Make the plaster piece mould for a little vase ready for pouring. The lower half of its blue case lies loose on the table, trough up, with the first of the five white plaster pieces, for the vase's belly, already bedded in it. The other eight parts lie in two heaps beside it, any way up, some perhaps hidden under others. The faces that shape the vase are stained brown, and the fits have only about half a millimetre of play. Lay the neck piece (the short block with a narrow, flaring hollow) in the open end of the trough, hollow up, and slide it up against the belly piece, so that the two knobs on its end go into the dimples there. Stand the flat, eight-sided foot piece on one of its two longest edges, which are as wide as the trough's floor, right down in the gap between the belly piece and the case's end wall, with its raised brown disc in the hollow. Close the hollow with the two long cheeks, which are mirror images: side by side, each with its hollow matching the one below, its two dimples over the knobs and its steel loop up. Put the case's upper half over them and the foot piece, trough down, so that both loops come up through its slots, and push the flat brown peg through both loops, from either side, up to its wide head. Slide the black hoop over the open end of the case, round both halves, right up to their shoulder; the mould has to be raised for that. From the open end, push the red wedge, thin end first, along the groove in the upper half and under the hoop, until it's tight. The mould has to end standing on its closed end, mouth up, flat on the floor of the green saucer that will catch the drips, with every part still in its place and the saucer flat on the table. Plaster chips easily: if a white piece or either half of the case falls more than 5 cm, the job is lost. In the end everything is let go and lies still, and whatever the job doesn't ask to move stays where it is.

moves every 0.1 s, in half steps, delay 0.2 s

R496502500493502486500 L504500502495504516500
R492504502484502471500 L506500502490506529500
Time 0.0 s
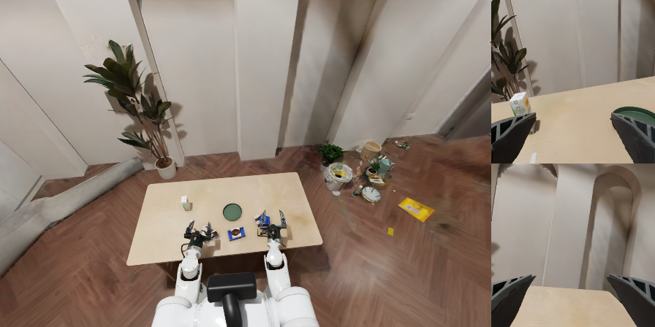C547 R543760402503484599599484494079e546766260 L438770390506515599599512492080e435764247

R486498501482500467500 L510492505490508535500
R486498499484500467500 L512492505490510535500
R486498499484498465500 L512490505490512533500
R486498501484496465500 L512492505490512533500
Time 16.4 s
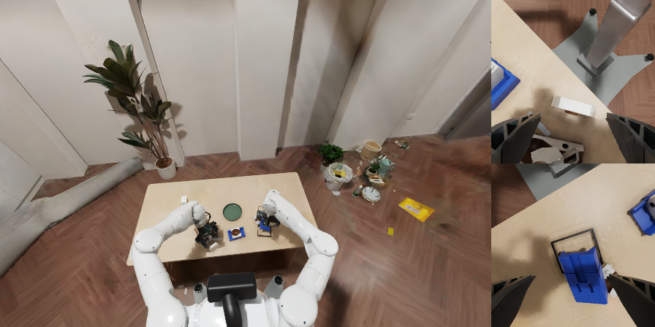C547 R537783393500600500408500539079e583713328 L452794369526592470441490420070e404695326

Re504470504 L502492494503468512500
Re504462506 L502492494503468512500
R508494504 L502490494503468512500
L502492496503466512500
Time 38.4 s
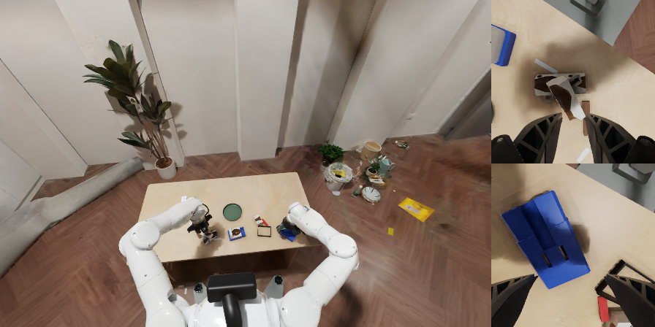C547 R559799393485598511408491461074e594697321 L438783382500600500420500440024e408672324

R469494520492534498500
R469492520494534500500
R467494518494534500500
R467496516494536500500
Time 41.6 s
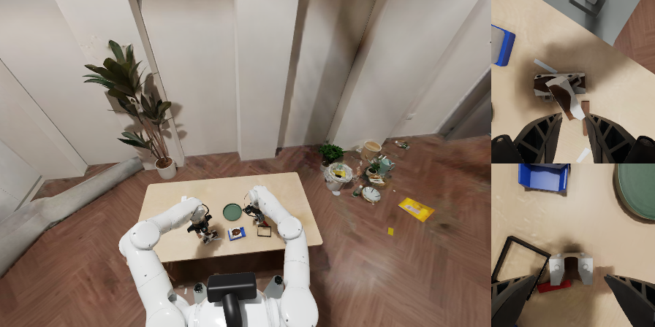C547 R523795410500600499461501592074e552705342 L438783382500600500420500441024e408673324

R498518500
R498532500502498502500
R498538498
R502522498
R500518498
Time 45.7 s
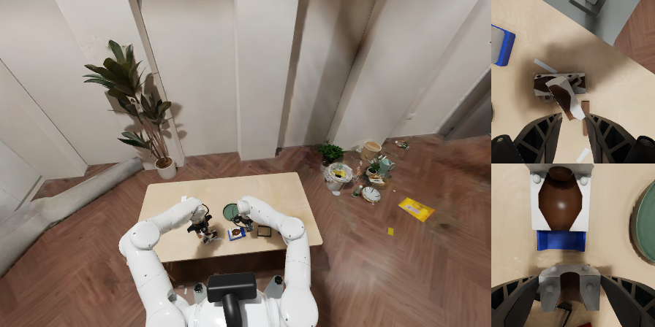C547 R505799395501600500472500596060e554705342 L438783382500600500420500441024e408673324

R481502487500502502490
R483502489
R485502489
R485502489
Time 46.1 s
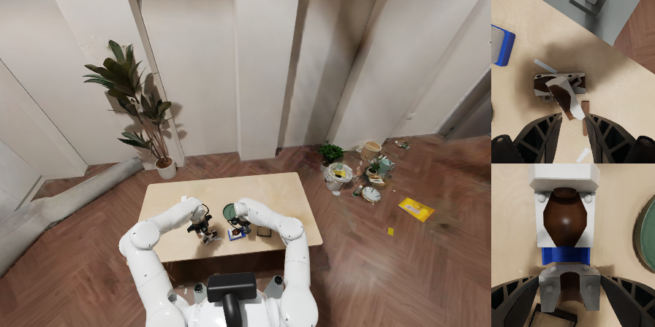C547 R502800393500600500473500596060e553706342 L438783382500600500420500441024e408673324

R485502489500502500490
R488502491
R490500495
R494498498
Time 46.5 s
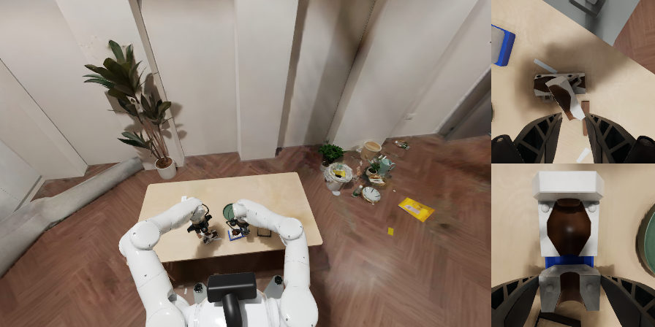C547 R500800391501600501474500597060e553706342 L438783382500600500420500441024e408673324

R496498500
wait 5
R498506500
R496512500500500502490
R496510498
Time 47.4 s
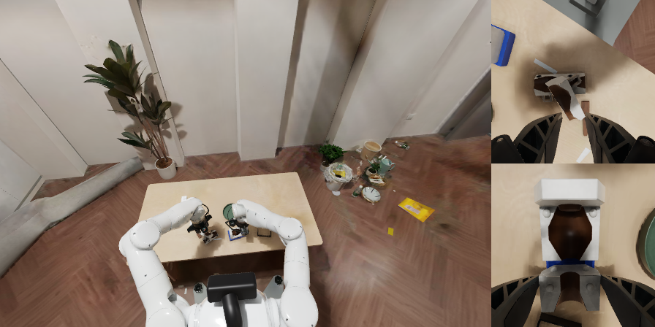C547 R500800391500600500474500597060e552706342 L438783382500600500420500441024e408673324

R498510498
R498512500
R496512500500502500490
R494510498
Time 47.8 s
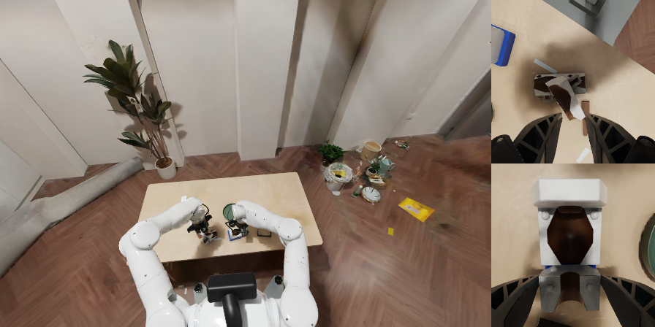C547 R499803391499600500474500597060e552708342 L438783382500600500420500441024e408673324

R492506498
R492504498
R492502500
R492502500
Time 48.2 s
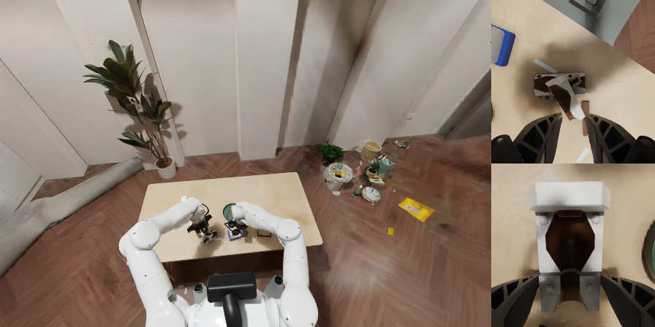C547 R498804391500600500475500597060e551709342 L438783382500600500420500441024e408673324

R492502498
R492502498
R494502498
R496502498
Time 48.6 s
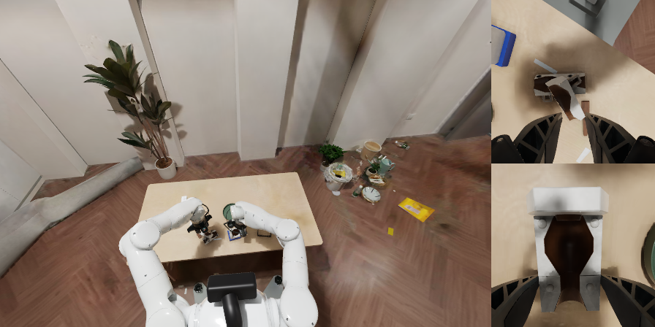C547 R497804391500600501475499597060e550709342 L438783382500600500420500441024e408673324

hold
hold
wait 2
R500502498500500502514 L496508504505490490520
R500502498500500502512 L492518506507482478520
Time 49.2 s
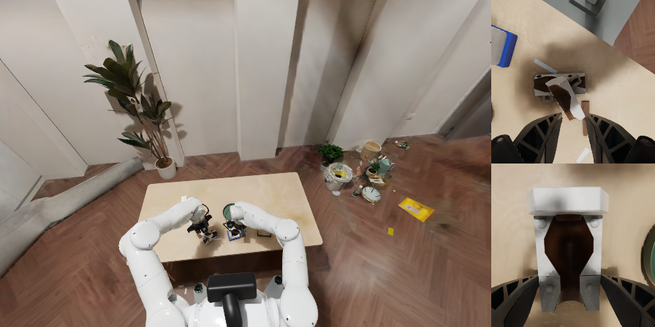C547 R496804391500600501475499597060e550709342 L438783382500600500420500441024e406673324

R502486498498500500510 L484524503506478474511
R502466500 L484524501504478474500
R502450504 L486524503504478474500
R502448504 L486522505503480476500
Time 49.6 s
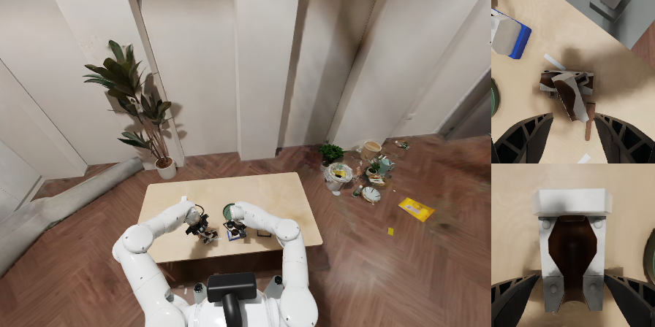C547 R496802390499600499475501597071e550708342 L437786384516599506430516431043e400676321

R502462506 L492516502501488484500
R502482504 L492514504501486482500
R502494502 L492516508501482476500
L484522505499480476500
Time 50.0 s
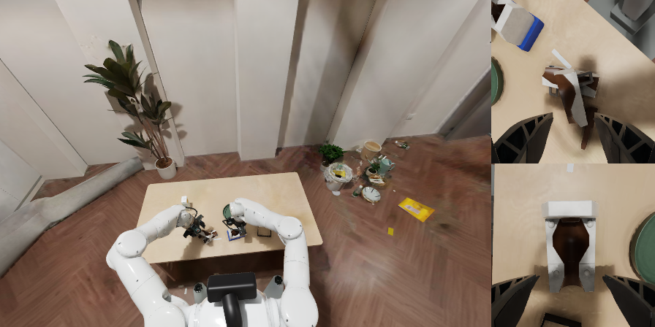C547 R496795390499600500475500597071e552704343 L435789385529595510441527424043e395681317

L488520505499484480500
L490516503501488482500
L494508502501492490500e487520489
L494508502498492492500
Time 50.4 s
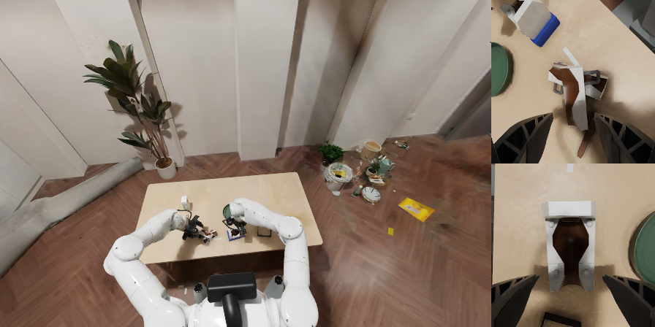C547 R496795390499600500475500597071e552704343 L433793386542589515454535418043e391686315

L496508506499492486500
L492512504499490484500
L490512503499490488500
L496506502500494494500
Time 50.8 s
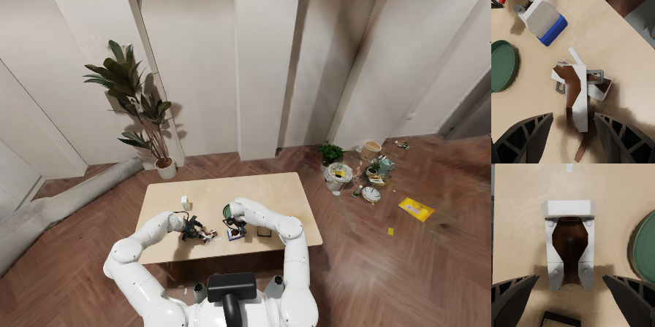C547 R496795390499600500475500597071e552704343 L431795387549586516462538415043e390690314

hold
hold
hold
hold
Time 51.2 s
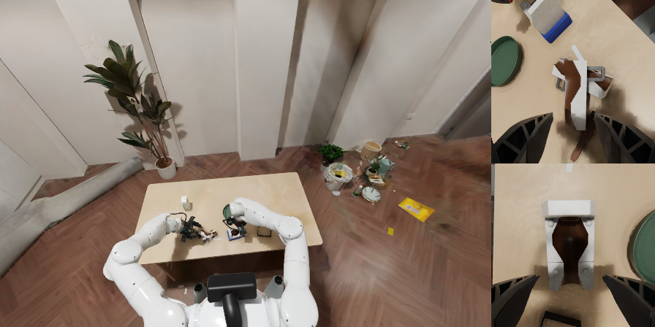C547 R496795390499600500475500597071e552704343 L431796387551584518465539415043e390692314

hold
L508516502
L516528505
L516532503498498500500
L508518500
L506514502
L508514504
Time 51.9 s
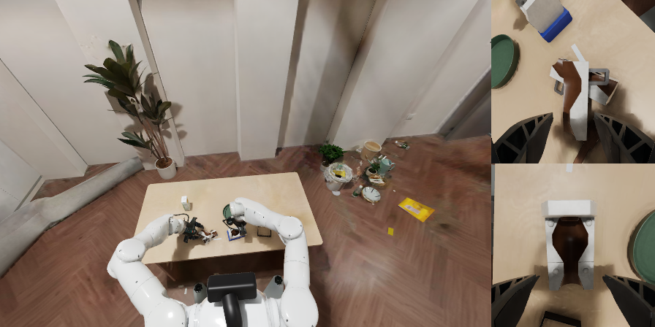C547 R496795390499600500475500597071e552704343 L434800388551584518466539414043e391694316

L510516503
L508514502
L504508502
L504508504
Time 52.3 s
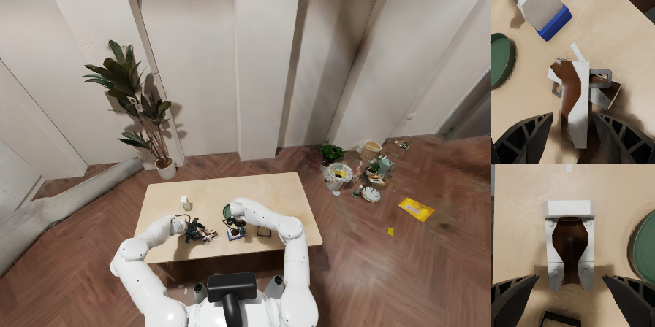C547 R496795390499600500475500597071e552704343 L435803388551584518466539414043e392696317

L506510504
L508512502
L504508502
hold
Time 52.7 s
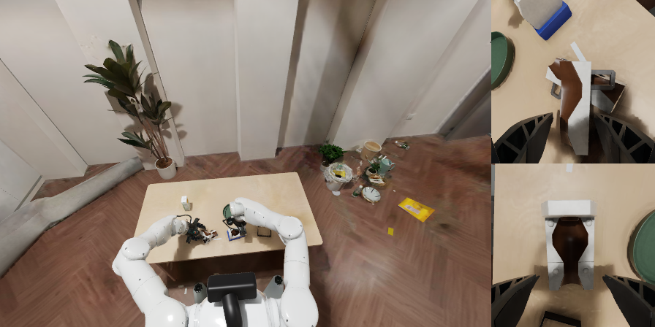C547 R496795390499600500475500597071e552704343 L436805388551584518466539414043e393697318

hold
hold
L500500502500500500460
L500500500500500500460
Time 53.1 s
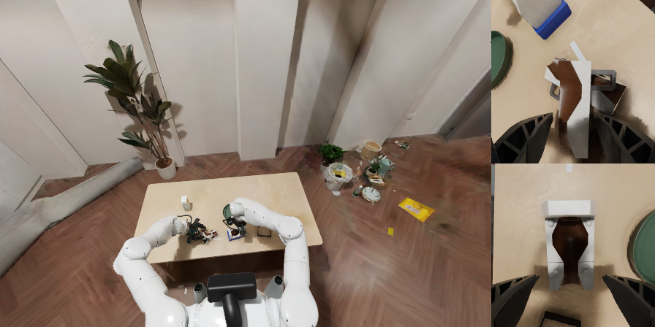C547 R496795390499600500475500597071e552704343 L436805389551584518466538414043e394697318

L500500500500500500471
L500500500500500500472
L500500500500500500472
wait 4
L492482494504504502490
L485466487506508506490
L467468478511516513490
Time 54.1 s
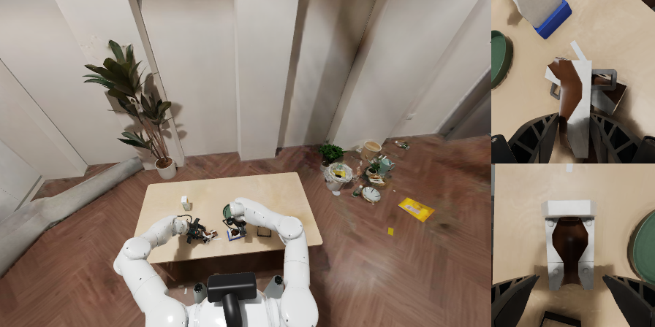C547 R496795390499600500475500597071e552704343 L436804388550585518465539415030e392696317

L458482469515522517490
L452496463515522519490
L456500463515522519490
L460504468513522517490
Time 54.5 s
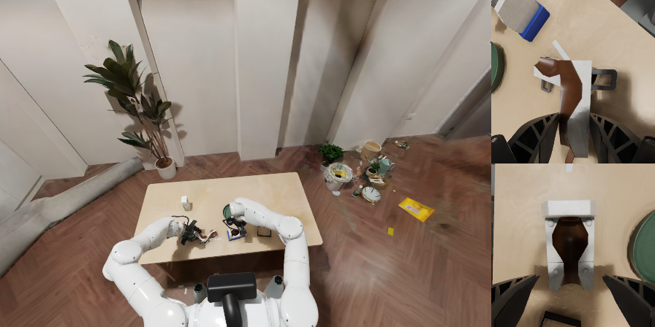C547 R496795390499600500475500597071e552704343 L428801382543588520449541425030e388691312

L466508472511518515490
L471508478507514512490e482504473
L485504487504508506490e487506481
L491504489504506504490
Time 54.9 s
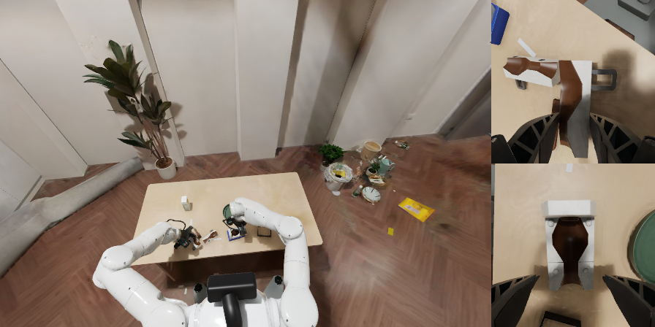C547 R496795390499600500475500597071e552704343 L420803376535591521435540436030e384689306

L489506487504508506490
L485506487504506506490
L488502493504506504490
L488502491504506504490
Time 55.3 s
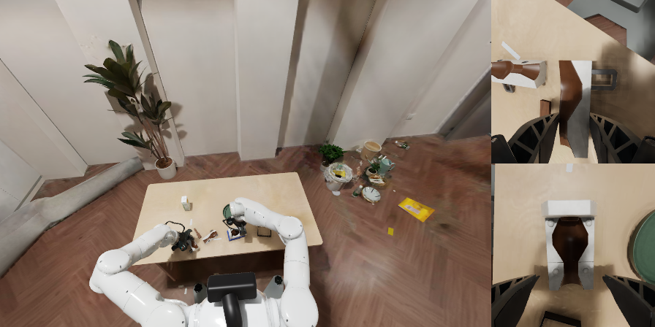C547 R496795390499600500475500597071e552704343 L417804374533592522430539440030e382690303

L488502491504506506490
L488504491504506506490
L492502496502504504490
L496500498
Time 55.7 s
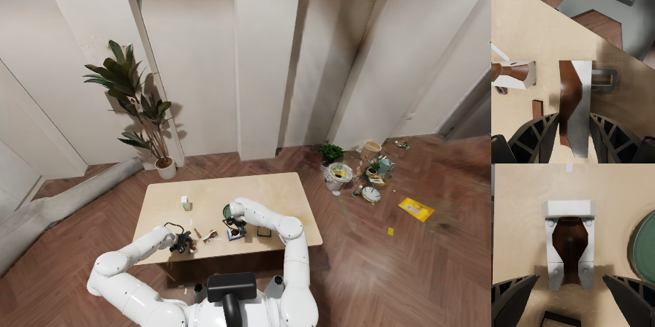C547 R496795390499600500475500597071e552704343 L416805372530593523426538444030e381690302

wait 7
L500506500
L500512500
L500514500
L498512500
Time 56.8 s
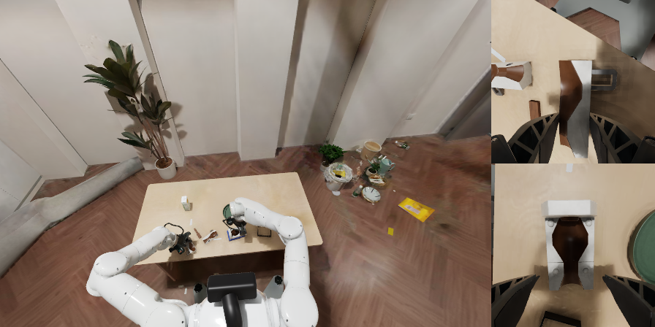C547 R496795390499600500475500597071e552704343 L415806372530593523426537445030e381690302

L500512500
L500512500
L502510500
L500506502
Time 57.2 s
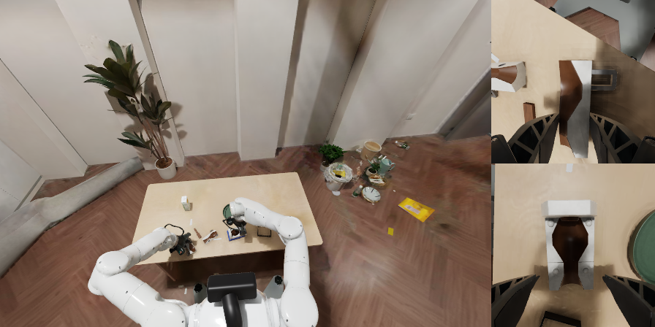C547 R496795390499600500475500597071e552704343 L415808372530593523426537444030e382691303

hold
hold
hold
hold
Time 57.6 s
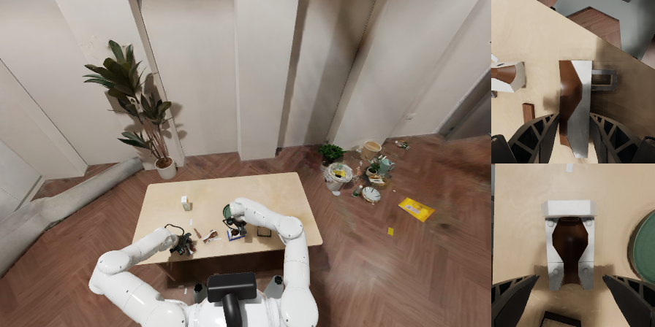C547 R496795390499600500475500597071e554703342 L415808372530593523426538445030e382691303

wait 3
R520494497500498502500 L500504498500500500514
R541488492500498504500 L500504498500500500512
R562482494502500508500 L492482492500498500510
R569480492502500508500 L487458489500496498500
R560482496500500506500 L488456491
R558482495500500506500 L492470494501488490500
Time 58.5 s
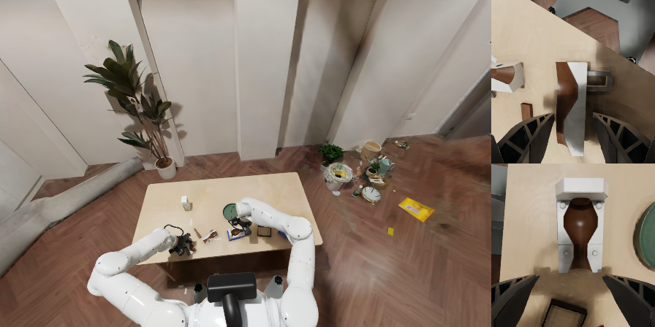C547 R508792388494600499474499596071e565701339 L413804370530593523427538443040e380690299

R565480492500498508500 L495482488501478484500
R562482494500500506500 L493490488499480486500
R562480494502500506500 L499496488499480484500
R567480492502498508500 L498500492499478482500
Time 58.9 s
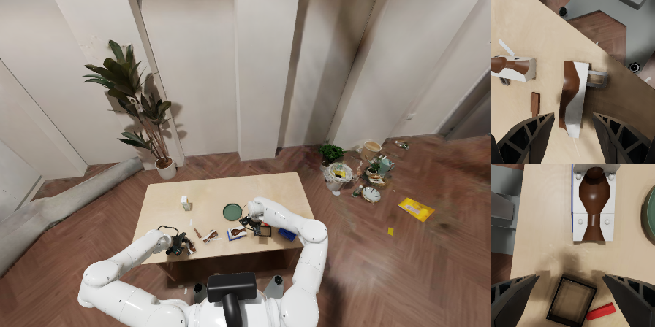C547 R518788386490599499473499596071e576699335 L412801368534590527437543436040e377690293

R564482494500500506500 L499502490499480484500
R564482494500500506500 L499504490497480484500
R567480492500500508500 L499504490497478482500
R565484492500500506500e547504459 L497506490497480484500
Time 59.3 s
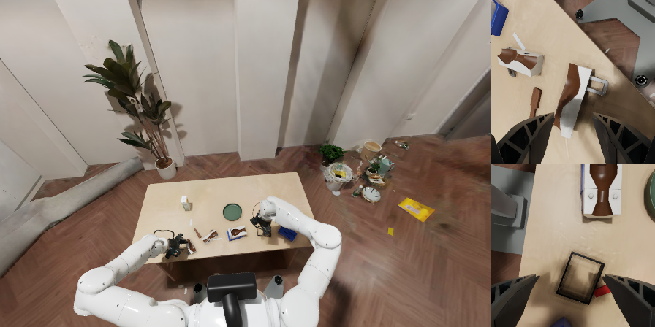C547 R531784384484599498471497596071e587698327 L412801367541585532455550426040e375692288

R534492496e525506477 L497506490495478480500
R508500496 L497506488495474476500
L493506486494472474500e494520474
L495506484492472471500
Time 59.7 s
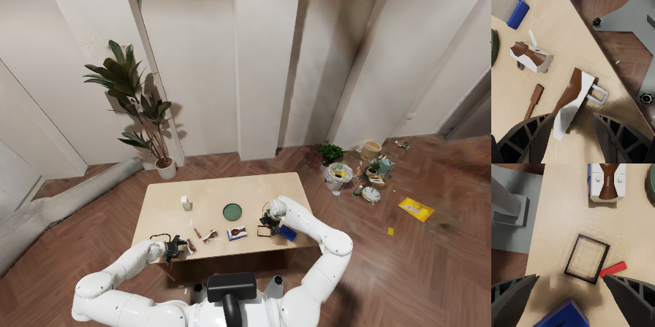C547 R537782384482598498471497596071e592698323 L411802365549579537476553418040e374694285

L493508486492474471500
L493508486492474471500
L493508486490474473500
L493510482490476471500
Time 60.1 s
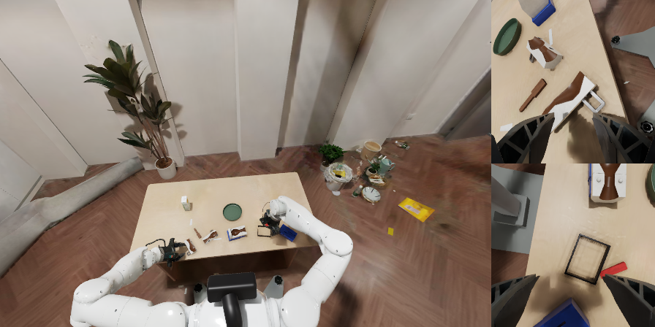C547 R537783384482598498471497596071e592698323 L411802362557570543504550413040e373697282

L493510482490478471500
L491512481488478471500
L495510484486478471500
L493512482486480471500
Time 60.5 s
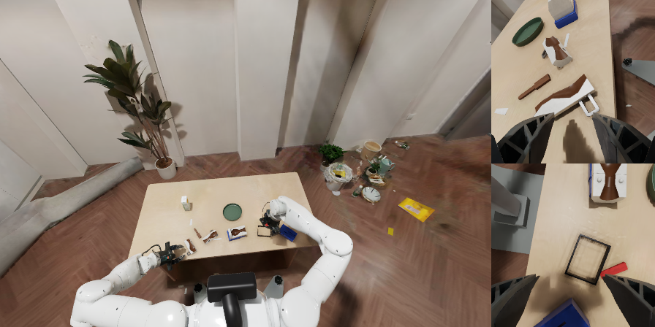C547 R537783384482598498471497596071e592698323 L410803360564560548529539413040e373699283

L495512482486482469500
L493514480486482469500
L495514480486484471494e504528502
L493514480486486471494e502530498
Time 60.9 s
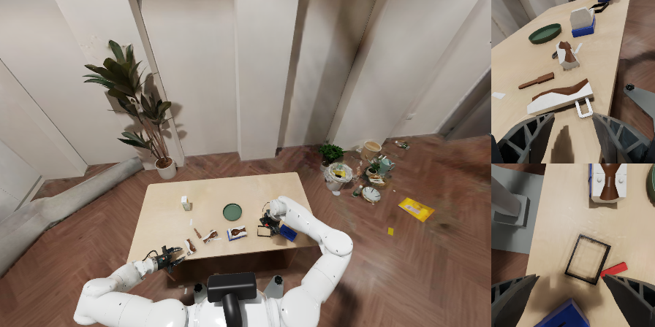C547 R537783384482598498471497596071e592698323 L409804357570550552548522415039e374703285

L495506490491490481500
L497510488489490481500
L497504490488488473500
L497508488491492481500
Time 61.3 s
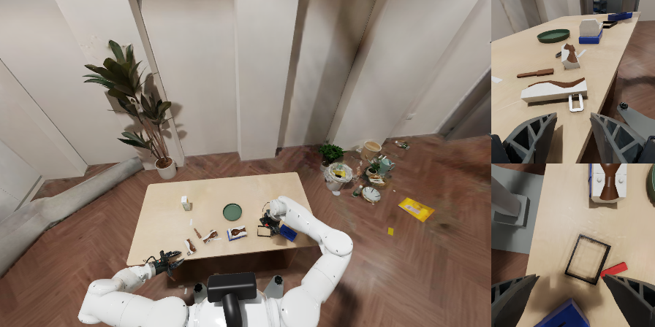C547 R537783384482598498471497596071e592698323 L409805355572542554557508418035e375707286

L496508494496498496500
Le499506490
Le499504490
hold
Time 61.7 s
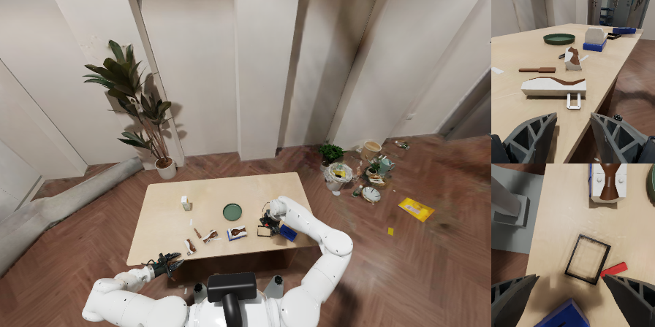C547 R537783384482598498471497596071e592698323 L408806353574539555559500419035e375709286

hold
hold
hold
hold
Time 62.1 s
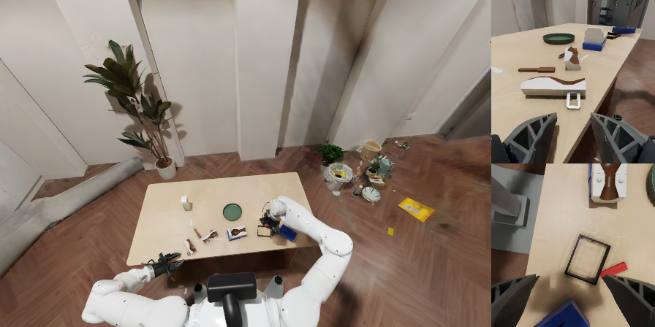C547 R537783384482598498471497596071e592698323 L408806353574539555559500420035e375709286

hold
hold
hold
hold
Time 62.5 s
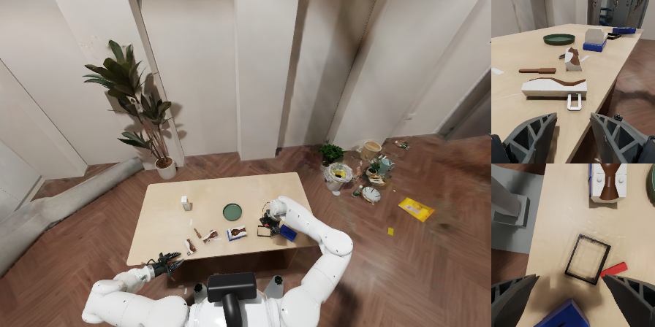C547 R537783384482598498471497596071e592698323 L408806354574539555559501420035e376710286

L513506511
L525510519502500498500
L529510522
L515506511
L512506509e500510492
L513506511e501512490
